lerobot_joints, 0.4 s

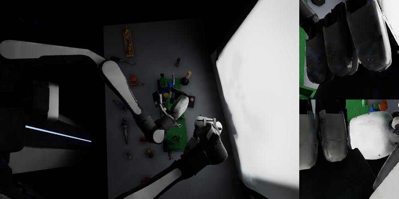R joints -1 -99 118 22 -60 -108, 533 -115 154, -56 -19 -81, -55 -65 53, 90, tips 28 132 69, 31 13 79, 22 72 5, 35 72 -11, 50 70 -24. L joints 22 -125 111 78 93 19, 463 123 91, -19 47 -86, 94 35 -2, 35, tips 36 -102 73, 37 -41 74, 19 -71 12, 34 -70 -2, 41 -78 -26. Camera 358 -130 866, 3 29 -96, 99 -11 0
{"right_j1.pos": -1.2, "right_j2.pos": -99.2, "right_j3.pos": 117.9, "right_j4.pos": 21.5, "right_j5.pos": -60.1, "right_j6.pos": -108.4, "right_grip.pos": 95, "right_thumb_x.pos": 27.8, "right_thumb_y.pos": 131.8, "right_thumb_z.pos": 69.4, "right_index_x.pos": 31.3, "right_index_y.pos": 12.8, "right_index_z.pos": 78.8, "right_middle_x.pos": 21.9, "right_middle_y.pos": 72.2, "right_middle_z.pos": 4.6, "right_ring_x.pos": 35.0, "right_ring_y.pos": 72.3, "right_ring_z.pos": -10.7, "right_little_x.pos": 50.5, "right_little_y.pos": 69.7, "right_little_z.pos": -23.8, "left_j1.pos": 22.5, "left_j2.pos": -125.1, "left_j3.pos": 111.2, "left_j4.pos": 78.1, "left_j5.pos": 93.1, "left_j6.pos": 19.3, "left_grip.pos": 37, "left_thumb_x.pos": 36.2, "left_thumb_y.pos": -101.7, "left_thumb_z.pos": 72.9, "left_index_x.pos": 37.0, "left_index_y.pos": -41.0, "left_index_z.pos": 74.0, "left_middle_x.pos": 19.4, "left_middle_y.pos": -70.6, "left_middle_z.pos": 11.9, "left_ring_x.pos": 34.3, "left_ring_y.pos": -70.1, "left_ring_z.pos": -2.3, "left_little_x.pos": 41.0, "left_little_y.pos": -78.0, "left_little_z.pos": -26.3}

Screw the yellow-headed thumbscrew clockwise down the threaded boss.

{"right_j1.pos": -1.2, "right_j2.pos": -99.2, "right_j3.pos": 117.9, "right_j4.pos": 21.5, "right_j5.pos": -60.1, "right_j6.pos": -108.4, "right_grip.pos": 99, "right_thumb_x.pos": 27.9, "right_thumb_y.pos": 131.3, "right_thumb_z.pos": 69.4, "right_index_x.pos": 31.4, "right_index_y.pos": 13.6, "right_index_z.pos": 78.8, "right_middle_x.pos": 21.9, "right_middle_y.pos": 72.2, "right_middle_z.pos": 4.6, "right_ring_x.pos": 35.0, "right_ring_y.pos": 72.3, "right_ring_z.pos": -10.7, "right_little_x.pos": 50.5, "right_little_y.pos": 69.7, "right_little_z.pos": -23.8, "left_j1.pos": 22.5, "left_j2.pos": -125.1, "left_j3.pos": 111.3, "left_j4.pos": 78.0, "left_j5.pos": 93.1, "left_j6.pos": 19.3, "left_grip.pos": 0, "left_thumb_x.pos": 37.1, "left_thumb_y.pos": -94.9, "left_thumb_z.pos": 71.1, "left_index_x.pos": 36.8, "left_index_y.pos": -47.0, "left_index_z.pos": 71.9, "left_middle_x.pos": 19.4, "left_middle_y.pos": -70.6, "left_middle_z.pos": 11.9, "left_ring_x.pos": 34.3, "left_ring_y.pos": -70.1, "left_ring_z.pos": -2.3, "left_little_x.pos": 41.0, "left_little_y.pos": -78.0, "left_little_z.pos": -26.3}
